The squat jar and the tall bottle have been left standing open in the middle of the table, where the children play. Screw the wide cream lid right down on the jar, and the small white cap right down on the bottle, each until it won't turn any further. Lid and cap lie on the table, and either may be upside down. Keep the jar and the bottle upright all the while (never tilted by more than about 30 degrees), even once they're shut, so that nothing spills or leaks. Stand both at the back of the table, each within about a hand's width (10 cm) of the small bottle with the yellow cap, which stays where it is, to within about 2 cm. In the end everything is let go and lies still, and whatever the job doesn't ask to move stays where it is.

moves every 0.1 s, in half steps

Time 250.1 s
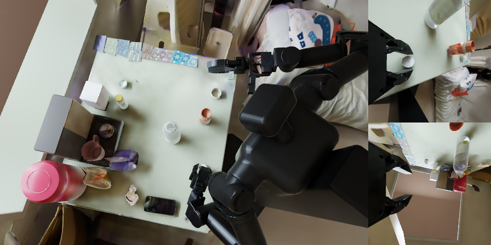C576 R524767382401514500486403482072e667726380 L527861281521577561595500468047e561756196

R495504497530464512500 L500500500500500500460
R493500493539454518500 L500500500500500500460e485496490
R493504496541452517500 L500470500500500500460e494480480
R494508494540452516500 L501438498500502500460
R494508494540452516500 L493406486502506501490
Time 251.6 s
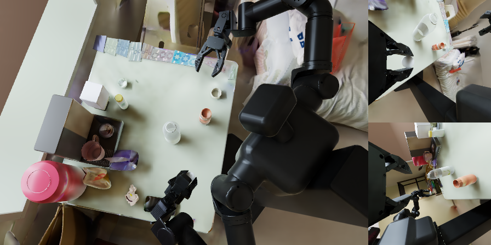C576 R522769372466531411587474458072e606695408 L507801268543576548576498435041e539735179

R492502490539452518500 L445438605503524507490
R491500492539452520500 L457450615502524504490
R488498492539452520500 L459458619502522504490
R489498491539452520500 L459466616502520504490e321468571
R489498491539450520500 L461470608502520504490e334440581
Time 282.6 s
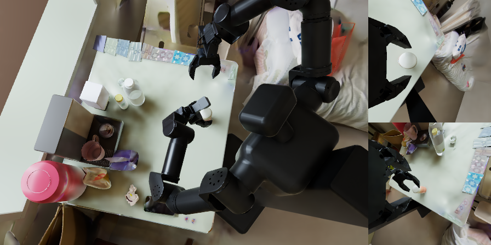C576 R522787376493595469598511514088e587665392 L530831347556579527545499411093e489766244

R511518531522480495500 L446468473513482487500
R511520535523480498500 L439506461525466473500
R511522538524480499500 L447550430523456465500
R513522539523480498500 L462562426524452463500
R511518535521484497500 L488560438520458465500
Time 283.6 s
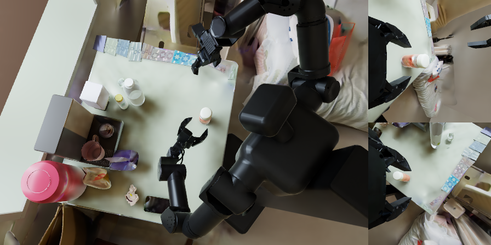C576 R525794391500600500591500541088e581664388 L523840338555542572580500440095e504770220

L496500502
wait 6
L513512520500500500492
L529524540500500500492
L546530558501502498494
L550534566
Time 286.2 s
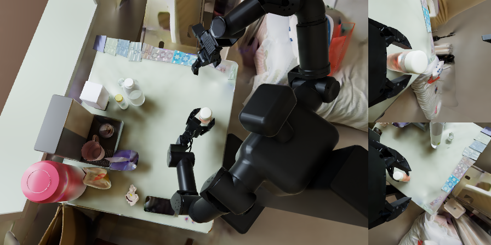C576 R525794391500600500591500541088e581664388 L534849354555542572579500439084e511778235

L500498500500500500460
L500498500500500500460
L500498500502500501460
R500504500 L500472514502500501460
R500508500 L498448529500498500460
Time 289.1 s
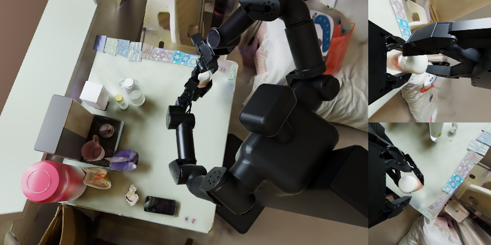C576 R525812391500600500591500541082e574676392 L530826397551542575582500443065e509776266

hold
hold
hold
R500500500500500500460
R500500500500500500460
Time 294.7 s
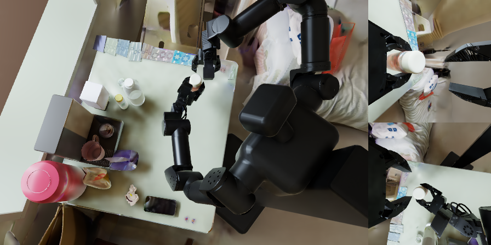C576 R525796391501600500400501501082e596686405 L516828392540543581590500456065e506776258

R498478499 L387518451500468500490
R498492499 L387514454500468500490
L390514453501468498490
L389514455502468501490
L387516454500466500490
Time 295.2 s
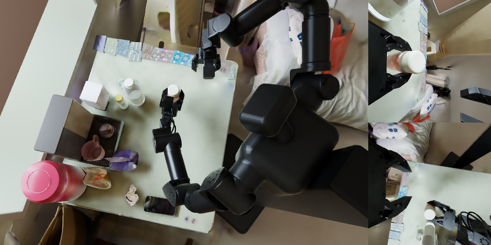C576 R525794391500600500400500501082e597684405 L485832380513542590599500485065e505777246

L387518454500466500490e518508476
L386520452500468500490e520508484
L389520455501466498490
L388518456501466498490
L388516456501468498490
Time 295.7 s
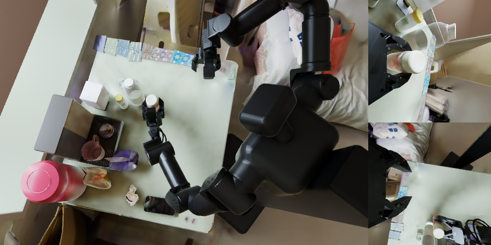C576 R525794391500600500400500501082e597684405 L455838368486542589599500515065e507777243

L385518457500466500490
L384518459500466500490
L387520465503468499490
L385524469502468501490
L429528495500482500490
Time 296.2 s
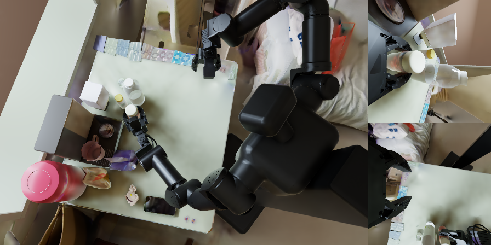C576 R525794391500600500400500501082e597684405 L427845357461543582590500543065e505777250

L473526520
L494516525
L497506515
L498498511
L502496508
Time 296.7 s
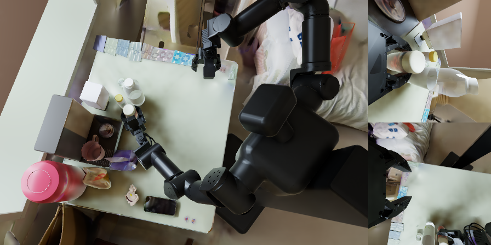C576 R525794391500600500400500501082e597684405 L425849359460543581590500544065e503775258

L503496507
L501496506
L501496506
L501496506
L502496504
L501498503
hold
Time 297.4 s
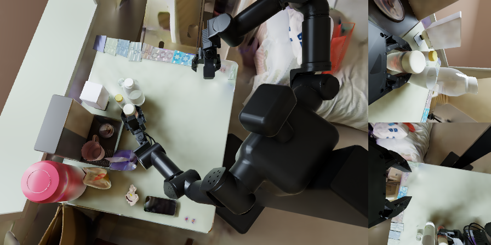C576 R525794391500600500400500501082e597684405 L425849360461543581590500543065e503775258

hold
hold
hold
L500500500500500500518
L501500498500500500518
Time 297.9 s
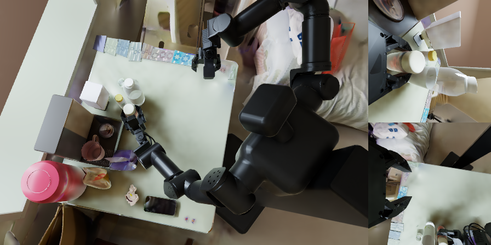C576 R525794391500600500400500501082e597684405 L425849360461543582590500543066e503775258

L511484479500500500515
L521472456500500500506
L533460423
L542454406
L543454407
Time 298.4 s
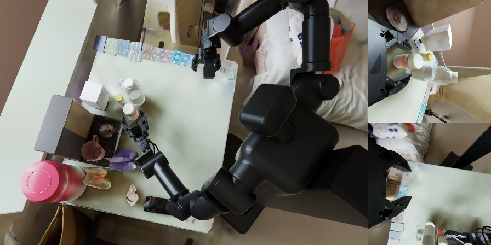C576 R525794391500600500400500501082e597684405 L431837347461541582590500543081e509777236

L541460414
L532472435
L523482453
L512496474
L503502488
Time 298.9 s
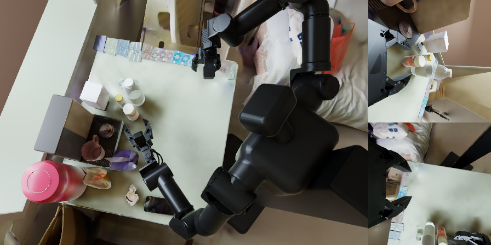C576 R525794391500600500400500501082e597684405 L437831336461542582590500543081e513774220

L502502494
L500502496
L499502497
hold
hold
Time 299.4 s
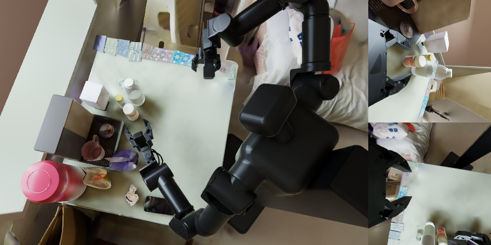C576 R525794391500600500400500501082e597684405 L437831336461542582590500543081e513774220

hold
hold
hold
hold
hold
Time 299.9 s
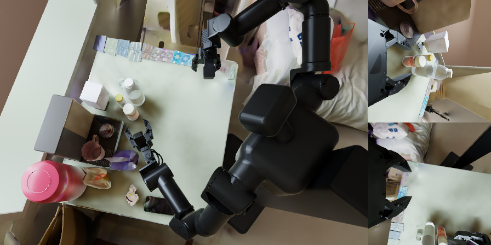C576 R525794391500600500400500501082e597684405 L437831336461542582590500543081e513774220

hold
hold
hold
hold
hold
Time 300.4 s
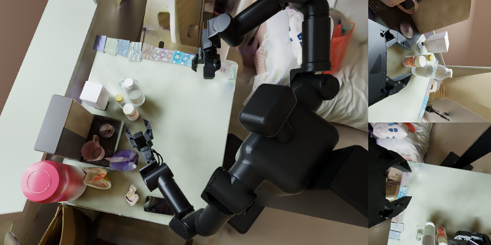C576 R525794391500600500400500501082e597684405 L437831336461542582590500543081e513774220

done
